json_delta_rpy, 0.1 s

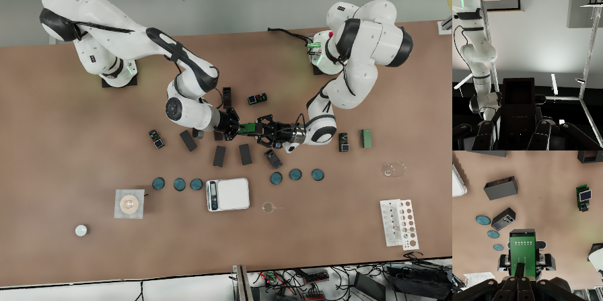R 366 38 319, 5 62 -79, -100 10 1, 0. L 370 80 269, -9 -95 29, 100 -10 0, 41. Camera 584 -39 1525, -11 1 -99, 7 100 0

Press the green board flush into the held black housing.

{"right": {"position": {"x": 0.5, "y": 2.8, "z": -3.4}}, "left": {"grip": 0.01}}
